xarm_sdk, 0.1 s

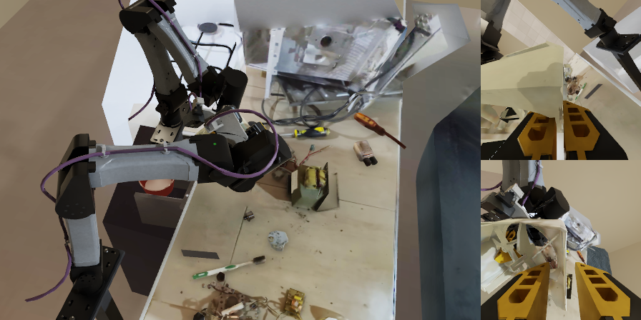R 305 32 307, -13 93 -33, 74 32 60, 30. L 219 37 207, 4 -99 -9, -63 5 -78, 5. Camera 452 -639 1040, -15 62 -77, 97 25 1
right.set_servo_cartesian([304.8, 31.6, 307.1, 118.9, -47.1, 166.2])
right.set_gripper_position(278)
left.set_servo_cartesian([218.5, 36.5, 207.4, -96.9, -38.6, -173.5])
left.set_gripper_position(43)

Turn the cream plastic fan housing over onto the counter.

right.set_servo_cartesian([304.1, 32.7, 310.3, 118.5, -45.5, 164.8])
right.set_gripper_position(272)
left.set_servo_cartesian([218.5, 36.5, 207.2, -96.9, -38.6, -173.4])
left.set_gripper_position(0)
